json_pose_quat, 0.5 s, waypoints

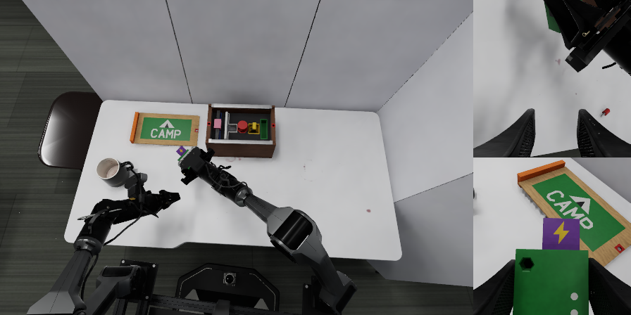R 387 177 127, 53 67 -52, 81 -57 9, 52. L 234 195 172, 40 -56 -72, 19 -72 67, 33. Camera 52 -18 996, 37 3 -93, 7 -100 0
{"right": {"position": [0.387, 0.177, 0.127], "rotation": [0.189, -0.765, -0.421, -0.450], "gripper": 0.052}, "left": {"position": [0.234, 0.195, 0.172], "rotation": [0.337, 0.913, 0.164, 0.161], "gripper": 0.033}}

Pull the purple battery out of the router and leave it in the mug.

{"right": {"position": [0.288, 0.157, 0.136], "rotation": [0.435, -0.673, -0.436, -0.410], "gripper": 0.011}, "left": {"position": [0.236, 0.193, 0.172], "rotation": [0.344, 0.910, 0.165, 0.160]}}
